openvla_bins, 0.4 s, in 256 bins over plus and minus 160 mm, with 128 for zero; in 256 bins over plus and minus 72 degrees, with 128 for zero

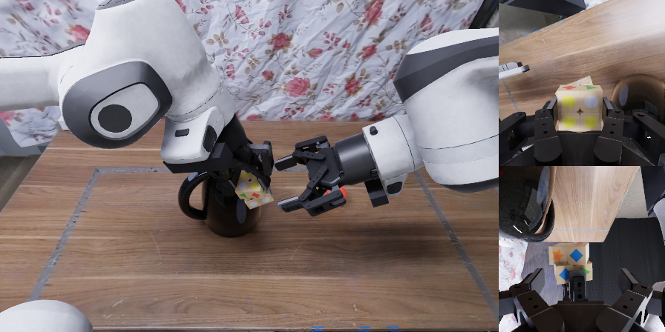R 55 33 511, -88 33 35, 0 72 -69, 85. L 1 28 523, 38 62 69, -89 6 44, 46. Camera 688, 2 -70 -72

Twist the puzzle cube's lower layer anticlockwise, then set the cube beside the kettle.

161 121 121 128 128 128 255 156 136 150 125 114 126 19
